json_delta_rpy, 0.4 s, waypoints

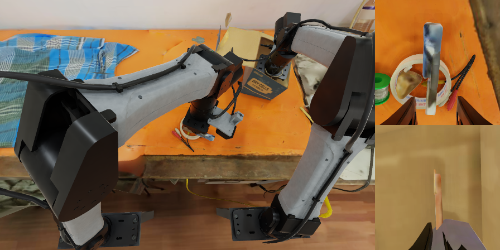R 487 -315 41, 28 -11 -95, -39 -92 0, 10. L 270 -45 87, -1 1 -100, -91 42 1, 37. Camera 57 3 567, 41 -3 -91, -4 -100 2

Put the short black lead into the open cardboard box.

{"right": {"position": {"x": -0.4, "y": 1.3, "z": -1.3}, "rotation": {"roll": 0.0, "pitch": 0.2, "yaw": 0.0}, "grip": 0.23}, "left": {"position": {"x": -2.4, "y": -16.0, "z": -35.0}, "rotation": {"roll": -0.4, "pitch": 0.1, "yaw": -5.3}, "grip": 0.38}}
